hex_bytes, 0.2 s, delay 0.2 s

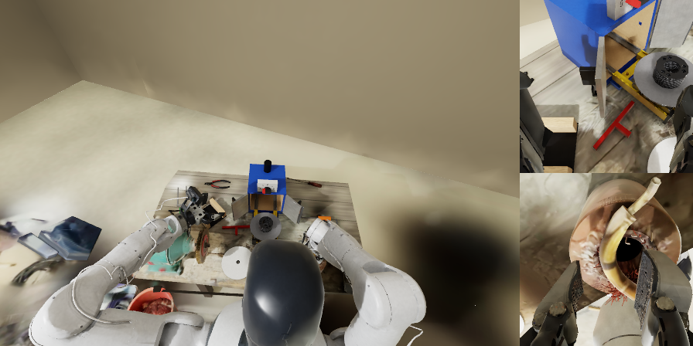R 261 982 376, 9 99 11, 76 0 -65, 42. L -167 810 515, 70 24 67, 69 0 -73, 99. Camera 1106, 2 76 65, 100 -2 0

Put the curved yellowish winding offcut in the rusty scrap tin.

801806844800800800A738008008008008008002B6
